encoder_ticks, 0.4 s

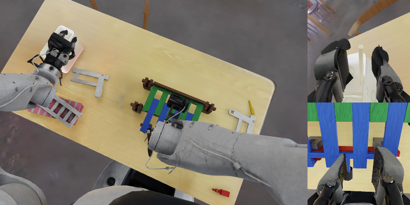R joints 34 -98 -45 -108 116 40 -20, 311 18 128, 26 2 -97, 3 -100 -1, 33. L joints -13 -24 71 -91 -9 36 52, 482 511 178, 98 10 -16, 0 -85 -53, 26. Camera 204 42 920, 22 9 -97, 39 -92 0
2429,937,1535,815,3365,2501,1817,33,1904,1778,2850,1018,1949,2463,2637,26

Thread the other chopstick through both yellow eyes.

2429,937,1535,815,3365,2501,1817,33,1912,1767,2842,1031,1942,2458,2633,22
